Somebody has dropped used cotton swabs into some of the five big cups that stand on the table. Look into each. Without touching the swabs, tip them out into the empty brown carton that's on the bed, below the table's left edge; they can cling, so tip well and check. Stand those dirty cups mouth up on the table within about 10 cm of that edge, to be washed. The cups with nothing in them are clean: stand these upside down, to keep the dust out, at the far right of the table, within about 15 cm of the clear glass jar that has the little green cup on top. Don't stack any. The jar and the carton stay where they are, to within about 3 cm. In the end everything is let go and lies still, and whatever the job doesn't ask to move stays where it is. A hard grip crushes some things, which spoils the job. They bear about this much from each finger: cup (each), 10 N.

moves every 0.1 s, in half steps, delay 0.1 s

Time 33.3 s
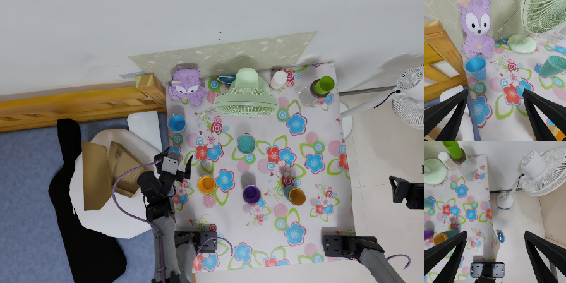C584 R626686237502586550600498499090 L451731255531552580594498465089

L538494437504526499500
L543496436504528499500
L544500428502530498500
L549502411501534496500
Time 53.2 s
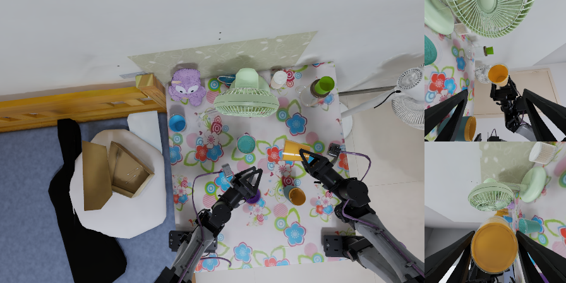C584 R558705258429515569520598500063 L523713242568505574514401494089

R533556507488482435500 L491528519519510556500
R537552508488482435500 L491518521522512554500
R541552511488484435500 L489518518522512554500
R545558511488484435500 L487518520523512556500
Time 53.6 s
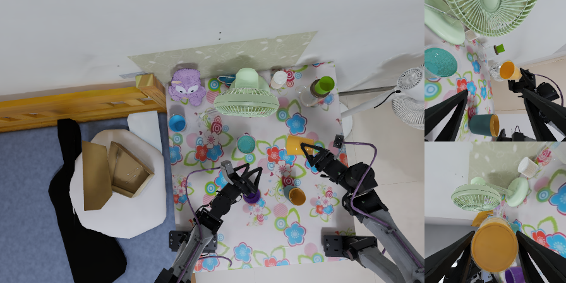C584 R562707263433534566547588502063 L521719245568518571538409486089

R549572512484484435500 L487518520523512556500
R554574515482486434500 L486518522523512556500
R560568520484488435500 L486518522521510556500
R564564520486488435500 L484520522521510556500
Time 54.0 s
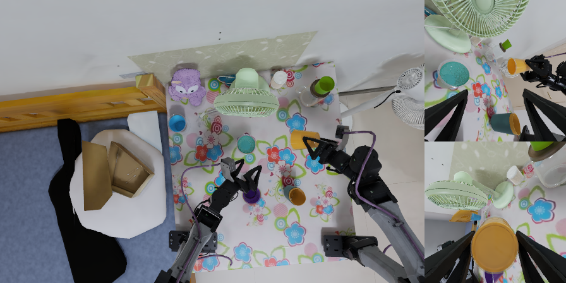C584 R566711269441553561569572505063 L518722247566528570559423475089

R567562523486488435500 L482526523519508558500
R571562523486488435500 L479528527519508558500
R575562526486488435500 L477530529519506558500
R577558524486488435500 L475528530521506558500
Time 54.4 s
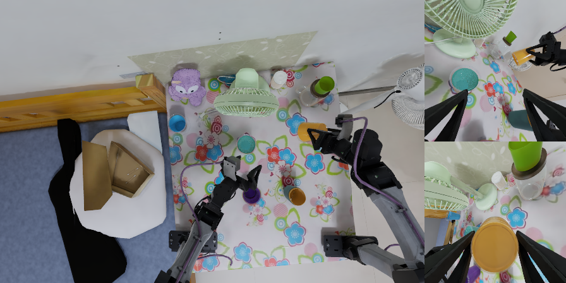C584 R574715277456568559587549508063 L517725249563537569573442464089

R581558527485490439500 L475526530519504556500
R584558532487490443500 L475522530520504554500
R577552524487492451500 L478516527517502545500
R577552526486494459500 L478512525516500541500
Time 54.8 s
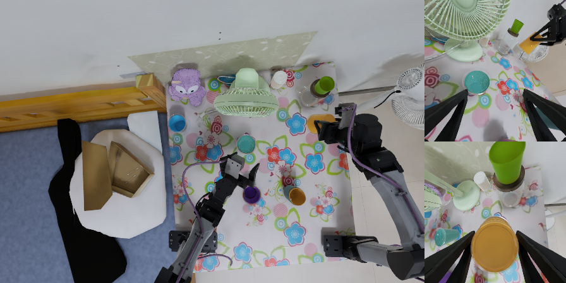C584 R582721285473578557596525512063 L514729252556544570582465456089

R576548528487494466500 L480512525514500537500
R579548537487494468500 L482510525514500537500
R565542523488496474500 L486506522511500530500
R553560512487496480500 L486504522511500530500
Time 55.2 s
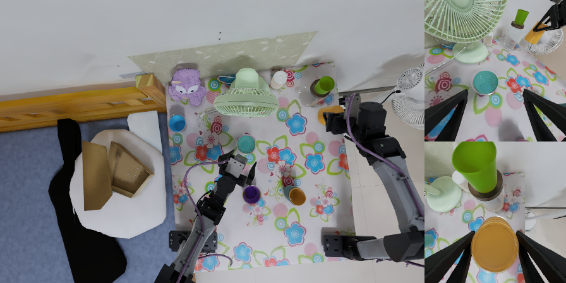C584 R591725292483581556598511514063 L512731253551548571586480452089

R540572502486496484500 L486504522512500528500
R536578506488498486500 L486506522510500528500
R528576502491498491500 L489502518507500521500
R523566498493500495500 L494496515506498513500
